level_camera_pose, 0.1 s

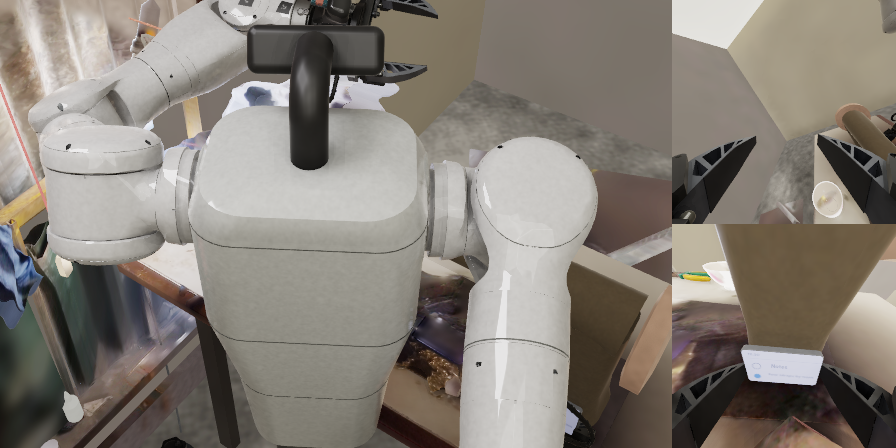R 314 1072 644, 48 54 69, 84 -8 -53, 83. L 125 663 1000, 96 -2 -26, -22 52 -83, 89. Camera 1093, 0 72 69, 100 0 0
R579768411548554569584492447083 L531666500596498474478552417089

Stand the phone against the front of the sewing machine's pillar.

R578768411548554569584492447068 L531666500596498474478552417090
